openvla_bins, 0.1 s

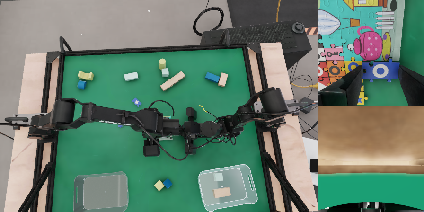R 65 108 971, -90 7 44, -7 95 -29, 0. L -31 121 961, 2 29 96, 5 96 -29, 39. Camera 971, -1 -29 -96

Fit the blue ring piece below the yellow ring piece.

128 128 128 128 128 128 0 127 128 128 128 128 128 109
